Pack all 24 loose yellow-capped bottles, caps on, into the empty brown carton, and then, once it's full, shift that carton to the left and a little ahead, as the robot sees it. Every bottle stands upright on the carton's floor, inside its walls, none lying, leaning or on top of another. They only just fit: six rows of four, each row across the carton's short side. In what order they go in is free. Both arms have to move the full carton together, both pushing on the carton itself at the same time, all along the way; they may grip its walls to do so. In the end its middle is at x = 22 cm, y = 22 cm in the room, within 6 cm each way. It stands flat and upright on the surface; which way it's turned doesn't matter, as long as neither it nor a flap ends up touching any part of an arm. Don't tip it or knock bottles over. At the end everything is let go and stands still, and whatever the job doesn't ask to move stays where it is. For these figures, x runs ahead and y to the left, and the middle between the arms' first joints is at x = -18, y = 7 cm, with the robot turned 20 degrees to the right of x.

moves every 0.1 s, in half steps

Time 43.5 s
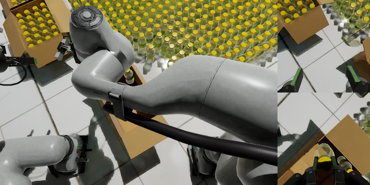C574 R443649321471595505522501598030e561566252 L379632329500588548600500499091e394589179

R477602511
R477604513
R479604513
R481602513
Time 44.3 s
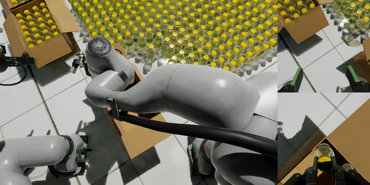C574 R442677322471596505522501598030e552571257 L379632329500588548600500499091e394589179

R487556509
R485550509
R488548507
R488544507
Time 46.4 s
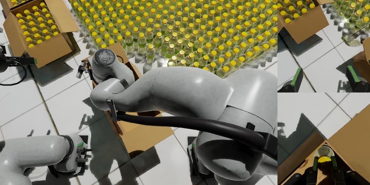C574 R441691323470595506522500598030e546575261 L379632329500588548600500499091e394589179

R496506502
R496506502
R496506502
R496506502
R498506502
R500506502
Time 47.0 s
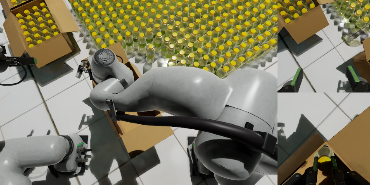C574 R440691323469595507522500598030e546575261 L379632329500588548600500499091e394589179

R500506500
R502506500
R502506500
R504506498
R504506498
R504506498500500498514
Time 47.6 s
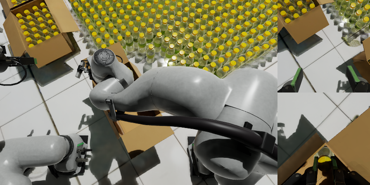C574 R440691323469595507522500598030e546575261 L379632329500588548600500499091e394589179

R504506498500500498505
R504506498500500498505
R504504498
R502496500
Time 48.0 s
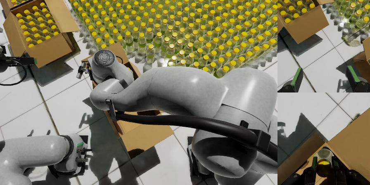C574 R440693323470595506522500598034e545576262 L379632329500588548600500499091e394589179

R502490500
R502488500
R504490498
R504492498
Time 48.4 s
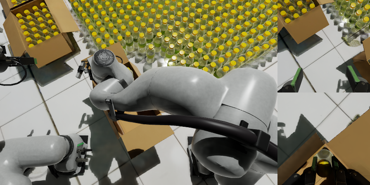C574 R440692323469595506522500598034e545576262 L379632329500588548600500499091e394589179

R506494498
R508476497
R512460497
R518432497
R526410500
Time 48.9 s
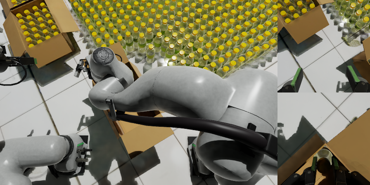C574 R439686324468595507521499598034e547574260 L379632329500588548600500499091e394589179

R526404502498502496525
R524410506498504496525
R522440507496504496523
R519468511496504496514
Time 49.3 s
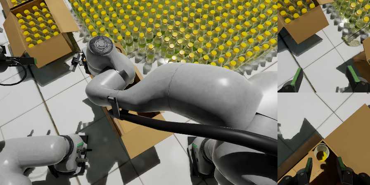C574 R441673324468594508520499598057e553570257 L379632329500588548600500499091e394589179

R517492509496504496505
R514504507496504496500
R510506503496504496500
R508506501
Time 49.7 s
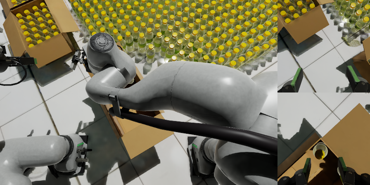C574 R442672325468595508521499598060e554570257 L379632329500588548600500499091e394589179

R508506501
R508506501
R506504500
hold
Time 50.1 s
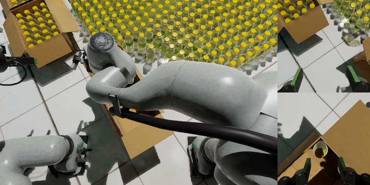C574 R443673325470595507521500598060e554570257 L379632329500588548600500499091e394589179

hold
hold
hold
hold
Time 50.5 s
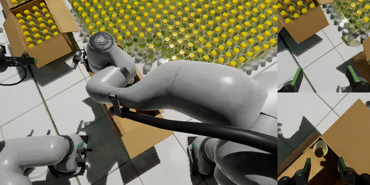C574 R443673325470595507522500597060e554570257 L379632329500588548600500499091e394589179

hold
R511492511498506498500
R525482522498512496500
R544482539496518494500
R561484550496522494500
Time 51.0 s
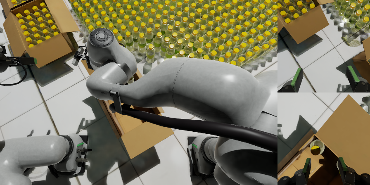C574 R447671329473596507528501596060e555570258 L379632329500588548600500499091e394589179

R573488555494524494500
R579492555494524494500
R579492553494524494500
R579492551494524494500
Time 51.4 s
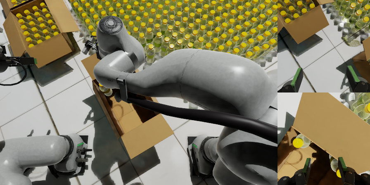C574 R458671339477597508540502592060e557569259 L379632329500588548600500499091e394589179

R577492551494524494500
R577492551494522494500
R575494551494522494500
R573494551494522494500
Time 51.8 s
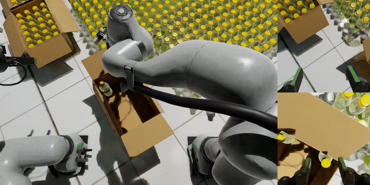C574 R469671348482598507551503586060e559569261 L379632329500588548600500499091e394589179

R573496551494524494500
R571498551494524494500
R571502553494524494500
R569506554496522494500
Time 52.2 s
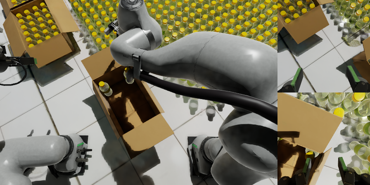C574 R481671356487599506562503579060e561569263 L379632329500588548600500499091e394589179

R567510556496522494500
R564516558494524494500
R564520558494524494500
R562524560494524494500
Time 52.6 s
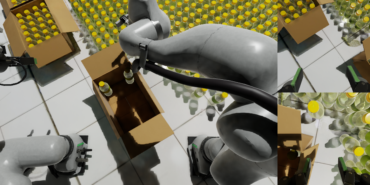C574 R493672365491599505571503570060e561570266 L379632329500588548600500499091e394589179

R562526560495522492500
R558528560495522492500
R539522545496516494500
R532520540496514496500
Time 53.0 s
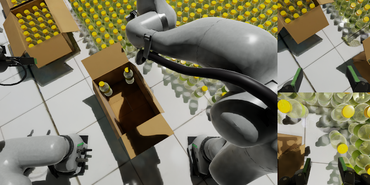C574 R502676372495600503578502562060e560572270 L379632329500588548600500499091e394589179

R528518536496514496500
R528516534496514496500
R518512525498510498500
R515512523498510498500
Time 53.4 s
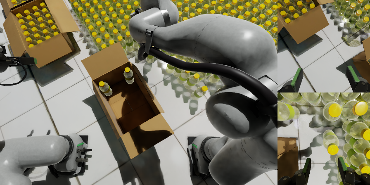C574 R507678377497600502582501557060e559574273 L379632329500588548600500499091e394589179

R511510519498512498500
R511510517496512496500
R507508514498510498500
R507510514498508498500
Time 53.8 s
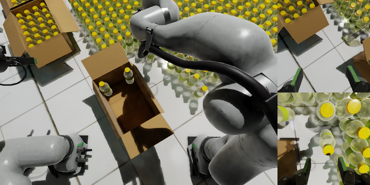C574 R509679378499600501585501552060e559575275 L379632329500588548600500499091e394589179

R507512514498506498500
R507514512498506498500
R507514514498506498500
R505512512
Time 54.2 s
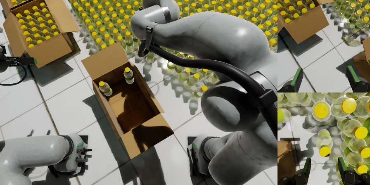C574 R511680380500600500587500549060e558576276 L379632329500588548600500499091e394589179

R501510510
R498506506
R496504504
R496502504
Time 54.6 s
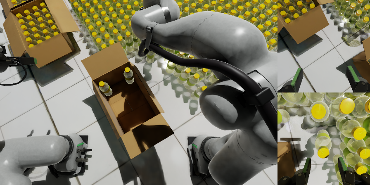C574 R511681380500600500587500549060e558577277 L379632329500588548600500499091e394589179

R496502502
R496502502
R496502502
hold
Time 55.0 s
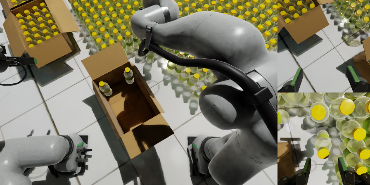C574 R511681381501600500587500549060e558577277 L379632329500588548600500499091e394589179

hold
hold
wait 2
R496514498
R494530498
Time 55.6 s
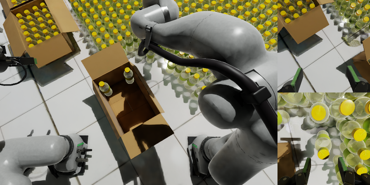C574 R511682381500600500587500548060e557577277 L379632329500588548600500499091e394589179

R496540500
R496544502
R496540504
R496536506
